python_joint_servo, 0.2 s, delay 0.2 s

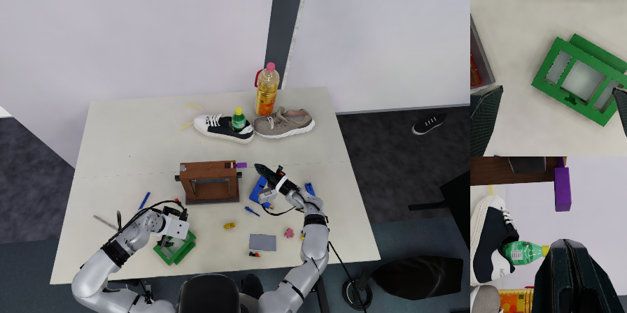R joints -71 -60 72 54 -6 -55 -19, 430 -137 220, 68 73 0, 3 -2 100, 0. L joints -94 85 -82 -22 -32 24 -70, 252 134 147, 5 -32 -94, -94 29 -15, 81. Camera 36 -40 1035, 47 -3 -88, -5 -100 1
right.servo_j([-1.233, -1.040, 1.264, 0.939, -0.107, -0.956, -0.330])
right.gripper.move(0.000)
left.servo_j([-1.648, 1.480, -1.426, -0.382, -0.556, 0.411, -1.214])
left.gripper.move(0.081)

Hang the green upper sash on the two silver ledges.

left.servo_j([-1.540, 1.434, -1.522, -0.427, -0.260, 0.250, -1.241])
left.gripper.move(0.082)
